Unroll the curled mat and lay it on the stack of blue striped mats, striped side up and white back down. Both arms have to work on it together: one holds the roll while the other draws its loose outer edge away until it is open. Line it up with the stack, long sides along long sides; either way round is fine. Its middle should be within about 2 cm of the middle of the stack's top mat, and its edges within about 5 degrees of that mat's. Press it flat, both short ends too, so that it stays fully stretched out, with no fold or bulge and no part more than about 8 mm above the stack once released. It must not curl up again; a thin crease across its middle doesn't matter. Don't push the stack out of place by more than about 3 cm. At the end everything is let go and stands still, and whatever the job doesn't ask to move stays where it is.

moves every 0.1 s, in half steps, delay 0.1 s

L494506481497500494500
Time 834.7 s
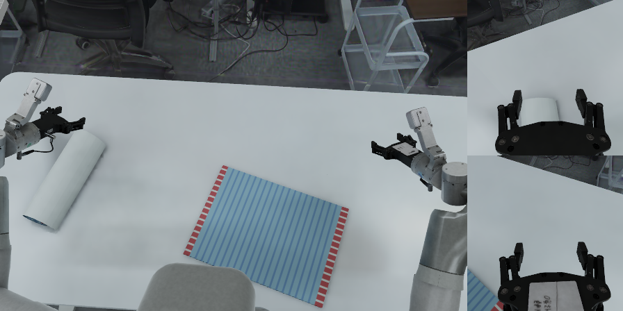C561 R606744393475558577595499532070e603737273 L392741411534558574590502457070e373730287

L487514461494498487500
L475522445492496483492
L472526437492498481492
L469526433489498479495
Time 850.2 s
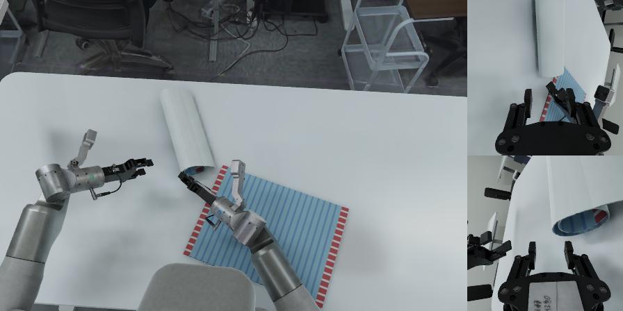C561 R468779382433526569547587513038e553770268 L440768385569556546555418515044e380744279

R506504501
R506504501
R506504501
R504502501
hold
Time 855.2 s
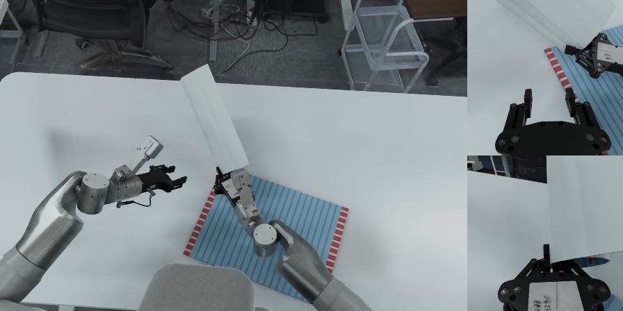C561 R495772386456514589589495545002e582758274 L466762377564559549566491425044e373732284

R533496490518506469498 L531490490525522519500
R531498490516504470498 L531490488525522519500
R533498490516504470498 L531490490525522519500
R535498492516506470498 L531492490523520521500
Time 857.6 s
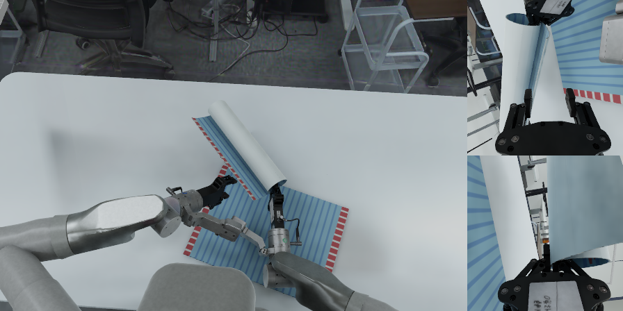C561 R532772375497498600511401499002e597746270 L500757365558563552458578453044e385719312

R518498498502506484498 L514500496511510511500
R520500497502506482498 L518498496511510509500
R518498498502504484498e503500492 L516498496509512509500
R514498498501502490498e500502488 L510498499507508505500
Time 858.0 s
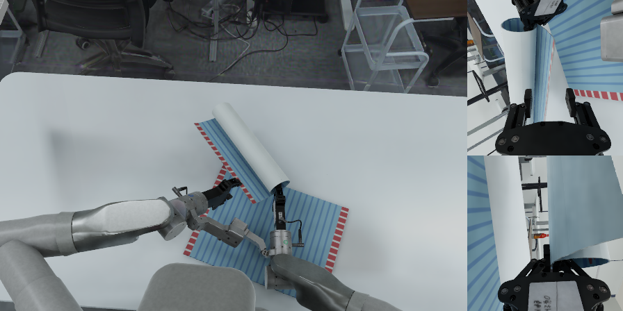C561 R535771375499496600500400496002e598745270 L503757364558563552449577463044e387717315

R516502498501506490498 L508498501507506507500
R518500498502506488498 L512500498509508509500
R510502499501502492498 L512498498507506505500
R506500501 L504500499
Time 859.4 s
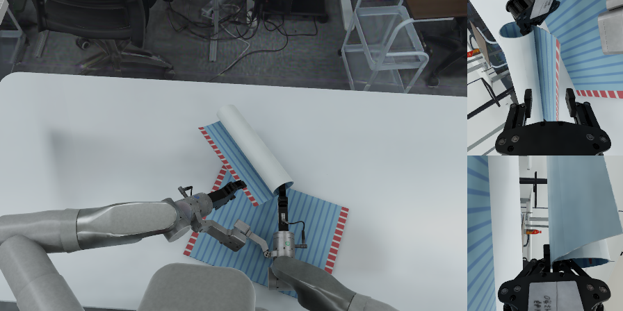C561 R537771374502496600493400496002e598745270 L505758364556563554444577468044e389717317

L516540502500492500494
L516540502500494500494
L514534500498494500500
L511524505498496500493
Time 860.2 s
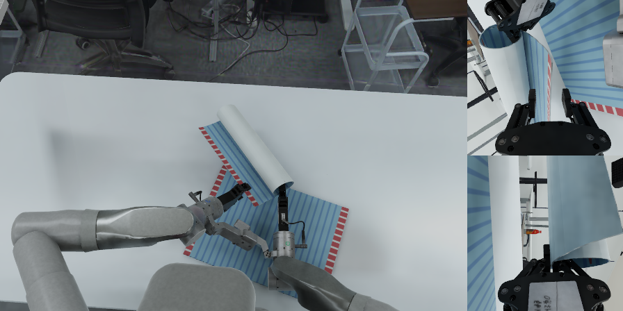C561 R537771374502496600493400496002e598745270 L509767367553563557446577465034e396721320

L506508503
L507510505
L509512507
L506508503
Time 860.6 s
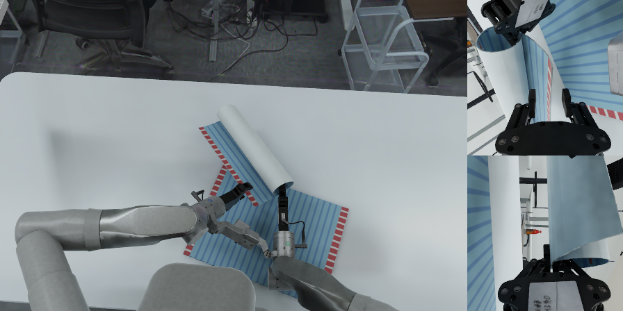C561 R537771374502496600493400496002e598745270 L510769368553563557446577465034e397722321

L502502500500500500466
L500500498500500500466
L500500498500500500478
L502502498
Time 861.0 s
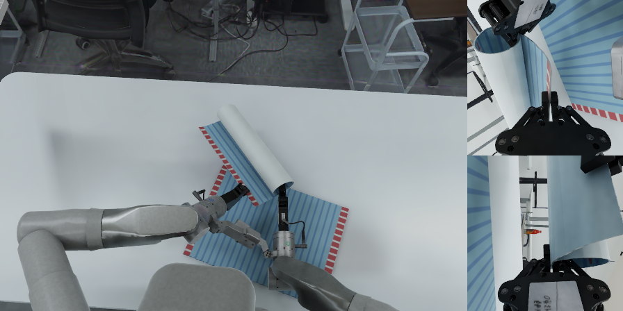C561 R537771374502495600493400496002e598745270 L511769369553563557446577465002e397722321

hold
hold
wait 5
R500500500498500502514 L498500498500502500499
R500500498496498502508 L498500498500504500499
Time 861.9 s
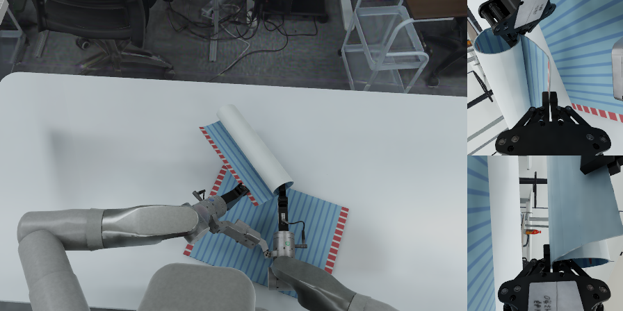C561 R537771374502496600493400497007e599745269 L511769368553563556446577465002e397722321

R498500496495496505518 L492500501500508500499
R497502494493496507512 L490500503500510500499
R488502483495496505511 L478502505500518500499
R479502474 L473500507502528500499
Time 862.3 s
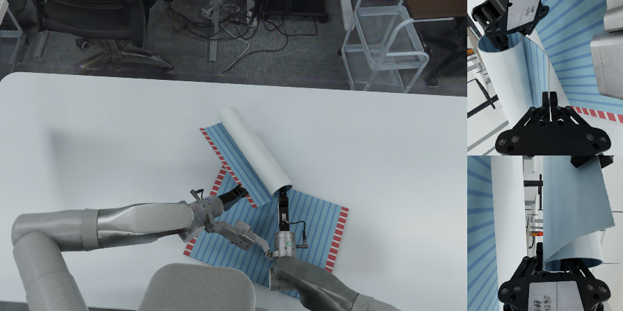C561 R537771372500499600496400499022e599744268 L509771366560564548442576472002e392720318

R467508466498494500500e492516481 L460500517502530500499
R461508463498494502500e489520477 L458500519502530500499
R461510461499496504500 L456500520502530500499
R461506463 L458500519502532500499
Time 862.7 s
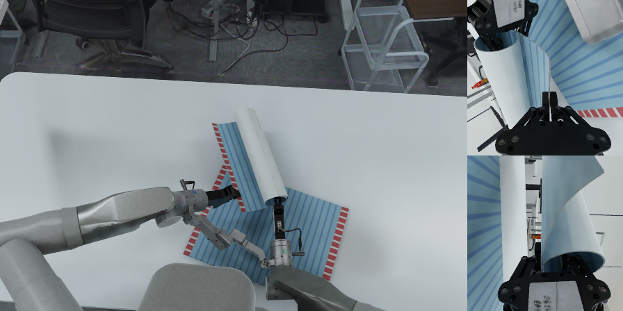C561 R532772367498499600495400499023e598746265 L504772367570563533437577486002e386717314

R473506459498502502500 L458502519502532500499
R485504458498508502500 L458502519504532499499
R496502454499514504500 L458504519502530502499
R502502451499518504500e457546419 L458504519502530502499
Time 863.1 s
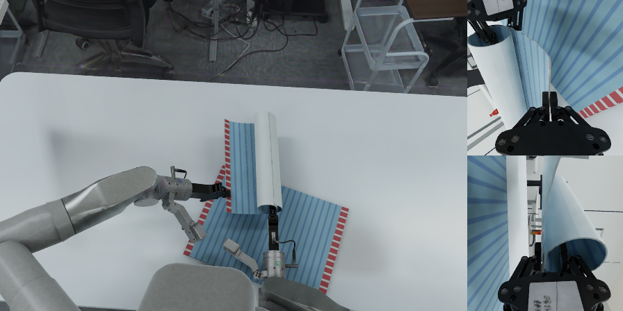C561 R530773359504499600495400500023e595750259 L497773367576563514436577502002e383714313

R522502447498522502500e451546381 L464502519502528500499
R543514438495526505500 L468502516502524500499
R536512453495518505500 L476502515502514502499
R537508455497516504500 L480500517502510502499
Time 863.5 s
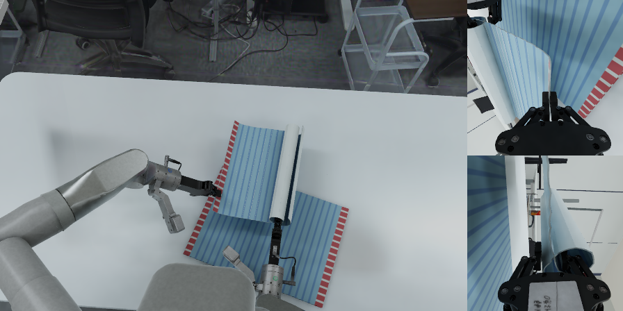C561 R536773349518500598496400500023e588755242 L491774368578563500438577514002e385714314

R544500450498516502500e480492422 L482498514502514500499
R540504453498514502500 L480500517502512502499
R553506455498514500500 L473506524504506503499
R565504454498516500500 L469506526504504503499
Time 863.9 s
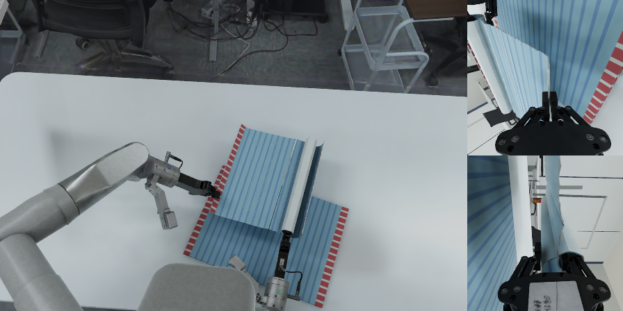C561 R541772341524499597498400500023e585753230 L493772365579560489443579521002e387714316

R561504460498514498500e487472429 L462514535505498507498
R574506466496512497500e491462429 L455520546507492511500
R500500500500500500500 L500500500500500500500
R500500500500500500500 L500500500500500500500
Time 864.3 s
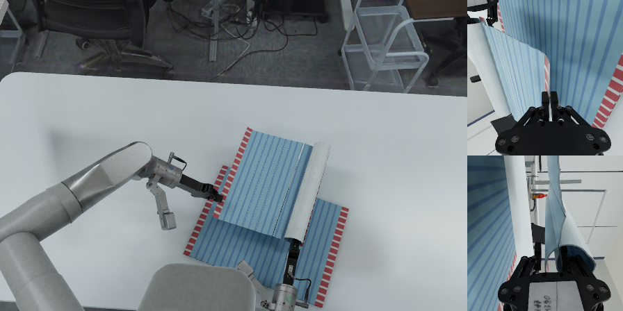C561 R548773337527500596496400501023e585751223 L491774365578561488442578522002e388715317

R485488508505494507500 L514490484499506496500
R510494497 L497496506
L499494506
Re512500513 L499494506
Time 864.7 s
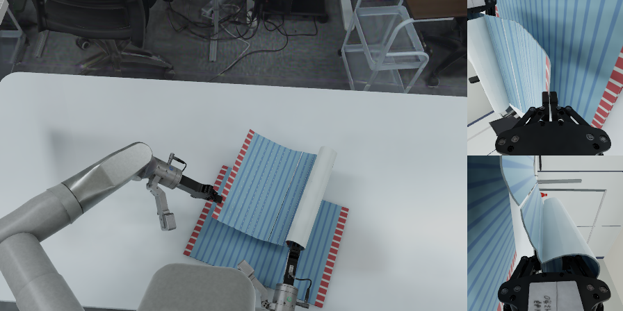C561 R546772338525498597499400499023e584751222 L493773362579560485444580523002e388715317

Re510500513 L499494506
R494496501 L499494506
L499496504
L499498504
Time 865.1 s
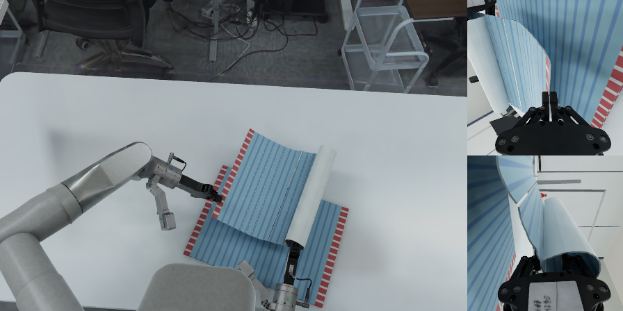C561 R546771338525498597499400498023e585750223 L493773363579560485444580523002e388715317

hold
hold
hold
hold
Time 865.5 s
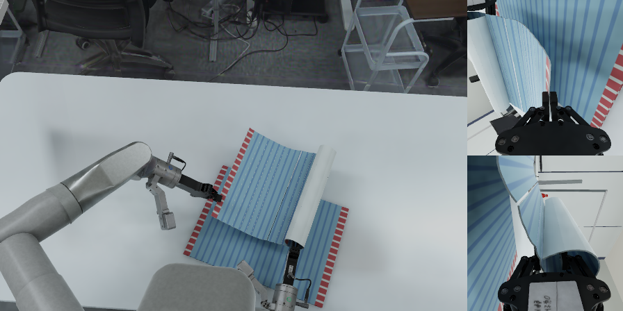C561 R546772338525499597499400499023e585750223 L493773363579560486444580523002e388715317

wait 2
R508500497500502498500 L498500502
R511502495 L497500504
R515502494498504498500e482496472 L495500505500500502499
R515502494e475496465 L494500503
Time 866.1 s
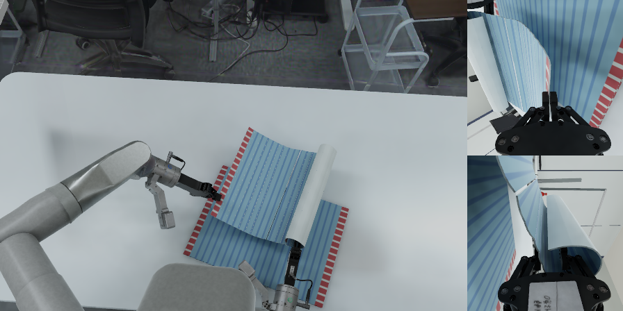C561 R547771338525498597497400499023e585750222 L492773364579560486444579523002e388714317

R517504492498506502500 L494500503e501482506
R515506492 L494502503498500502499e501478506
R513504494498504500500 L491504505
R515502494e474496469 L493504505
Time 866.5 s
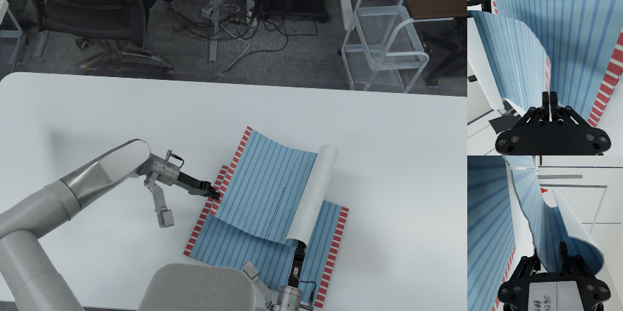C561 R550772336528499596498400500023e581748216 L491772365578561486443579523002e388712318

R515502494498504498500e469494464 L494504503500500502499
R519506490496506501500 L494504503
R515504492498506500500 L494502503499500504499e501482504
R515504492e481494478 L492502503e501480506
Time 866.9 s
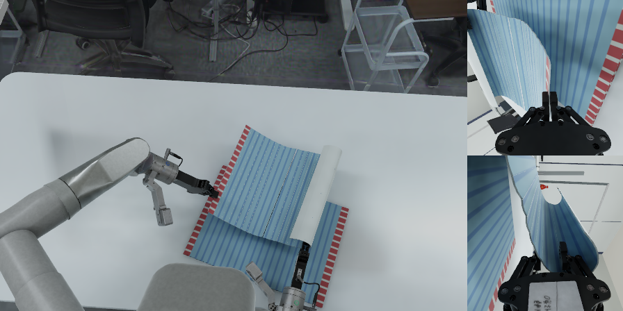C561 R553772335530500595497400501023e579747213 L490773366578561486442578522002e388711318

R515504494e478492472 L495502505
R517506492 L492504503
R517506492 L492504503
R515502492 L492504503
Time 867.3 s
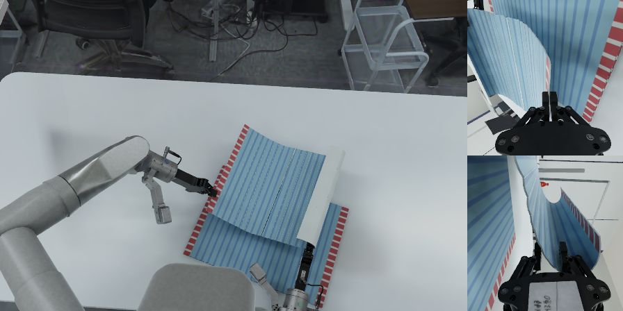C561 R556772334531500595497400501023e577746209 L489772367577562486442578523002e389709319

R515502494e490488481 L493502505e500484502
R515502494e490488481 L494502503e501480504
R517504492 L493504505
R515502492 L493504505
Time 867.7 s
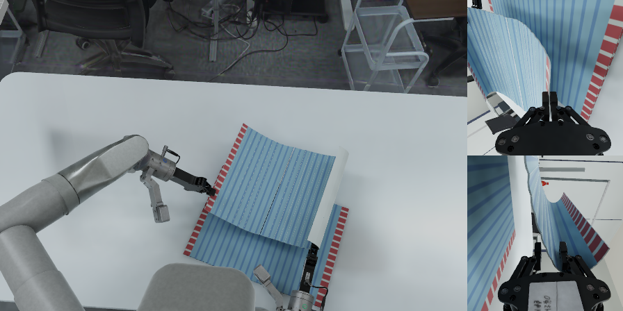C561 R558772333531500595497400501023e576744207 L488772368577562486442578523002e389707319

R515502492 L492504503
R515502492 L494504503
R515504494 L494502503
R515502494500500500490 L494502503e501482504
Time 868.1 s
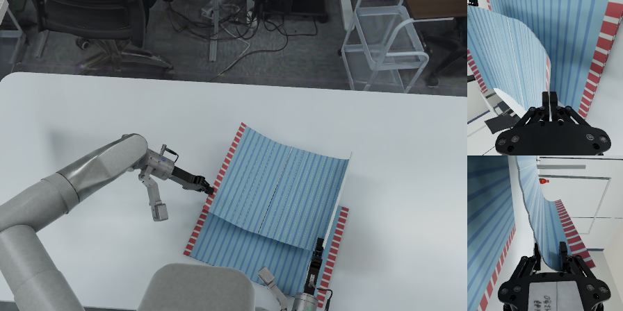C561 R562772332531500595497400501022e577742206 L487772369577562486442578522002e389706320

R515502494500500500489 L494502503e502480504
R515502492498500500492 L492504503
R515502492 L492504503
R515502492500500498494 L494504503
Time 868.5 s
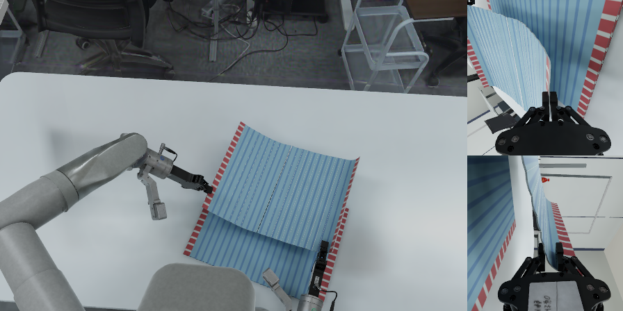C561 R564773330531500595498400501014e578740205 L486772369577562486442578523002e390704320

R515502494500500498494 L494504503
R515504494 L494504503e502484504
R509504495 L496504502e502484504
R504504498 L496504501
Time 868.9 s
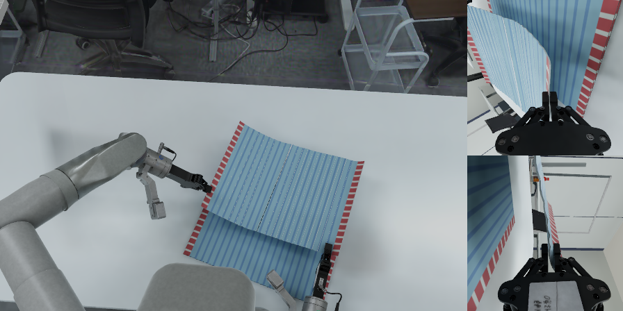C561 R566773330531500595497400501007e579738204 L485772370577562486442578523002e390703321

R502504498
R502504500
R502504500
R502504500
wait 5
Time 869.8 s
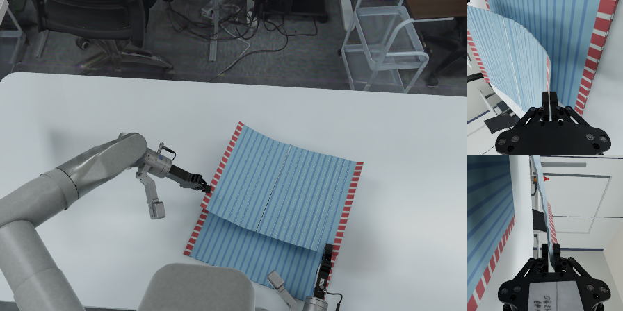C561 R566773330531500595497400501007e579738204 L485773370577562486441578523002e390703321

hold
R500500500500500500493
R500500500500500500493
hold
hold
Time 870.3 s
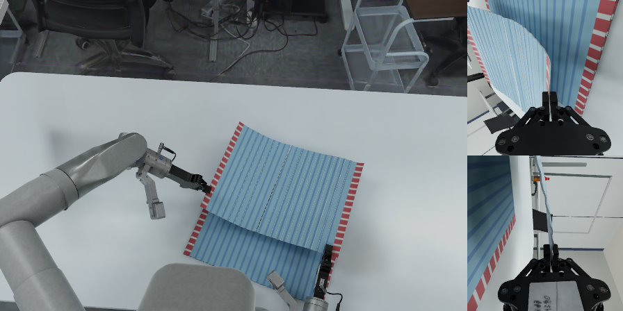C561 R566773330531500595497400501002e579738204 L485773370577562486441578523002e390703321

hold
hold
R506500497
R509500495
R513498494
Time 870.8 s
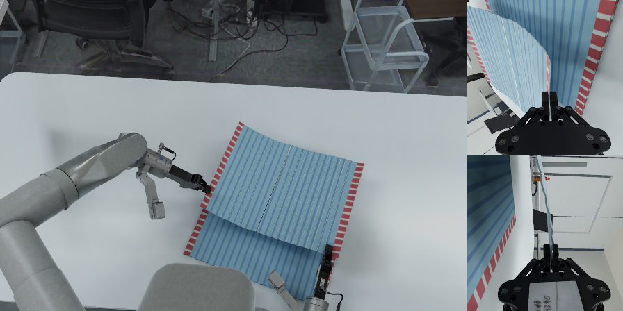C561 R567773329531500595497400501002e579737203 L485773370577562486441578522002e390703321

R513498494
R510498497
R506498497 L496502502
R506498499 L497502504
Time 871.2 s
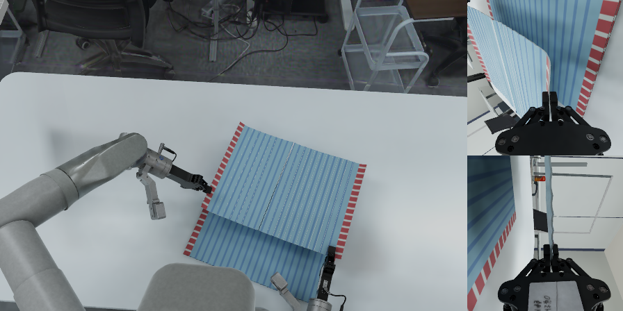C561 R568773329530500595497400501002e579736203 L486772369577562485442578522002e390703321

R504498499 L497502504
R504498499 L497502504
R504498499 L495502505
R504498499 L495502505
R504498499 L495502505
R498498488 L491504491
R493500475 L485506480
R485502460 L477508465
R481502448 L474508455
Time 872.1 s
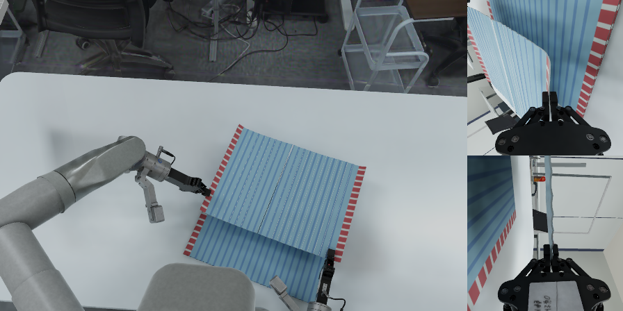C561 R567773325530500595497400501002e578734201 L484773365577562485442578523002e387702318

R479502444 L473510449
R477504444 L473510449502498502499
R477504444 L473510449
R479506442 L475508447
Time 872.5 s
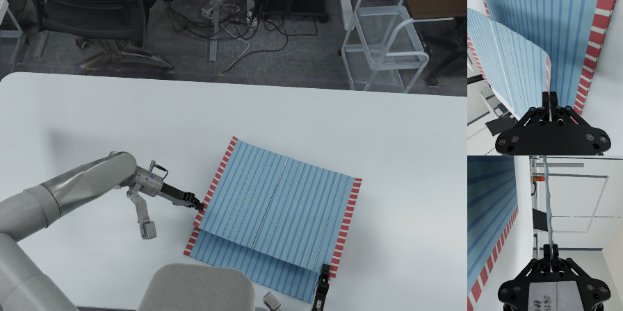C561 R562773314530499595497400500002e576728196 L479775354577562486441578523002e380702311

R481506446 L478510450501500504499
R482508452 L478516454e476492469
R488508467500502502498 L486528470503500506499
R494508481501502504498 L492536483503498508499
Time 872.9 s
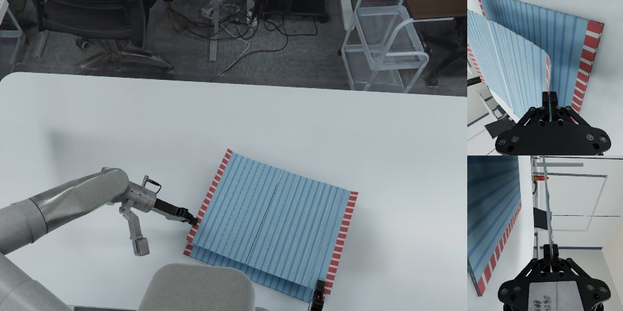C561 R558774305530499595497400500002e573724193 L476778346576564487440576524002e375701306

R499506490e504498501 L497526492
R499504492e508498503 L497524494501500504499
R499502494500500502498 L496526497501500506499
R499502494 L496526497
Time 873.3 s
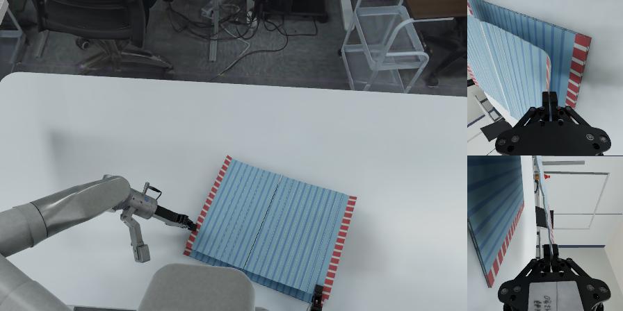C561 R558775304531500595500400500002e573724192 L476782344573567488437574524002e375702305

R501502494 L496522497501500504499
R501502496 L496518497
R501500496 L496518499502500504499
R501500496 L496520499503500506499
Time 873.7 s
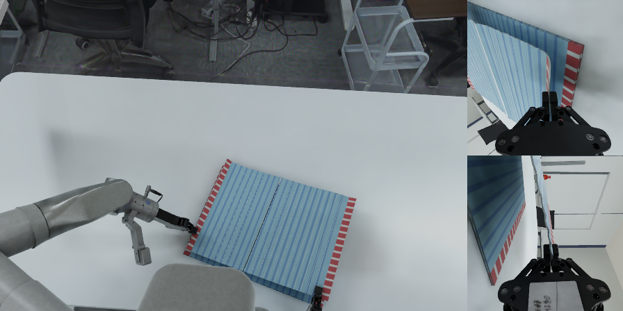C561 R558775303531500595500400500002e573723192 L476785343573568488436573525002e375703306

R501502496 L494520499501500506499
R501502496 L494516499
L494512501
L494508503
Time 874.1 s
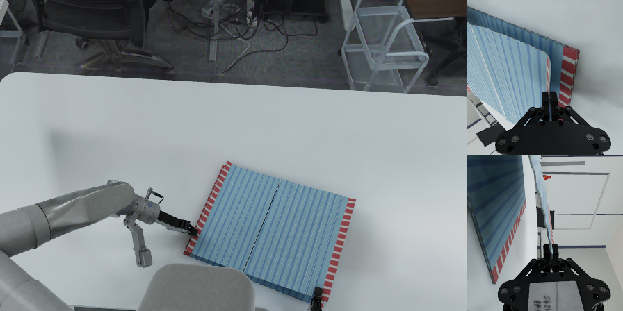C561 R557776303531500595500400500002e573723192 L476787343572569488435572525002e376703306

L494508503
L494508503
L494506503
L494506503
L494506503
L494506503
R502500498500500502514 L494506503
R502500498500500502509 L494506503
R502498500500500500507 L494504503
hold
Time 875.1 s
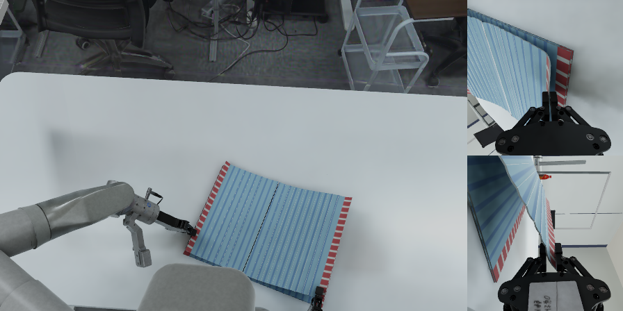C561 R558776302531501595501400500011e573723192 L475788343571570488434571525002e376703306

hold
hold
R498498500500500500515
R498500500500500500515
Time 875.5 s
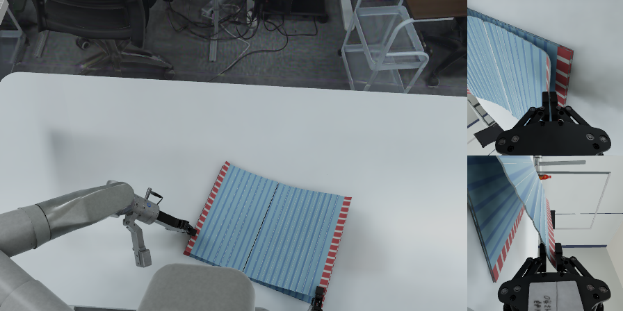C561 R558776302531500595500400500015e573723192 L475788343571570488434571525002e376703306

R500500500500500500511
hold
hold
hold
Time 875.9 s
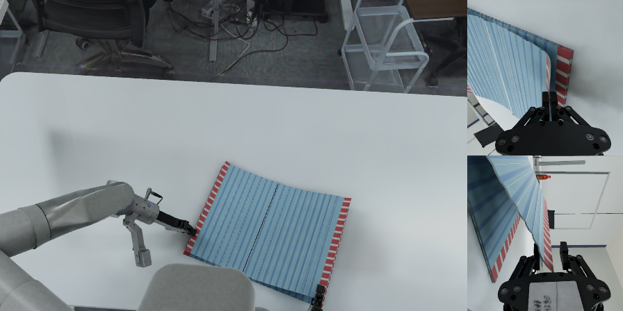C561 R558775302531500595500400500025e573723192 L475788343571570488434571525002e376703306

hold
R500502500500500500516
R500502500500500500516
R500500500500500500511
hold
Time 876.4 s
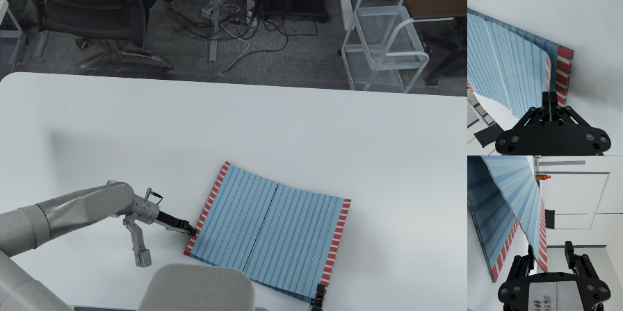C561 R558776302531500595500400500041e573723192 L475788343571570488434571525002e376703306

hold
hold
hold
R500500500500500500517
R500500500500500500517
